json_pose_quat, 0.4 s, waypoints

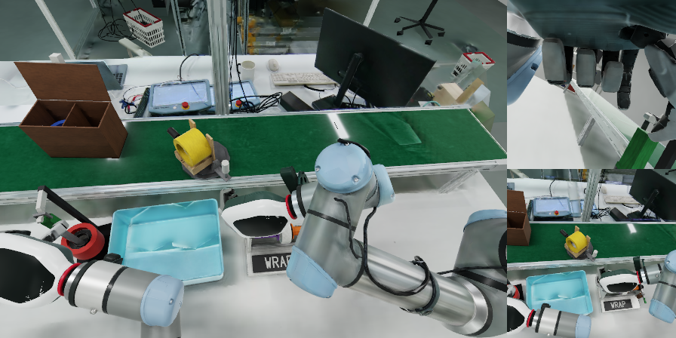R 456 26 209, 65 17 -74, -24 97 2, 39, tips 30 84 193, 32 140 197, 32 113 125, 3 132 142, -23 143 118. L 335 467 268, 78 38 -50, -41 91 4, 42, tips -21 89 196, -24 145 201, -19 114 125, -3 124 104, 16 127 84. Camera 154 25 818, 56 -4 -83, 1 -100 6
{"right": {"position": [0.456, 0.026, 0.209], "rotation": [0.360, -0.109, 0.925, 0.052], "gripper": 0.039, "thumb": [0.030, 0.084, 0.193], "index": [0.032, 0.140, 0.197], "middle": [0.032, 0.113, 0.125], "ring": [0.003, 0.132, 0.142], "little": [-0.023, 0.143, 0.118]}, "left": {"position": [0.335, 0.467, 0.268], "rotation": [0.486, -0.174, 0.848, 0.123], "gripper": 0.042, "thumb": [-0.021, 0.089, 0.196], "index": [-0.024, 0.145, 0.201], "middle": [-0.019, 0.114, 0.125], "ring": [-0.003, 0.124, 0.104], "little": [0.016, 0.127, 0.084]}}

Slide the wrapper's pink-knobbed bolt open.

{"right": {"position": [0.420, -0.004, 0.163], "rotation": [0.309, -0.048, 0.950, 0.014], "gripper": 0.045, "thumb": [0.029, 0.085, 0.193], "index": [0.031, 0.138, 0.196]}, "left": {"gripper": 0.047}}
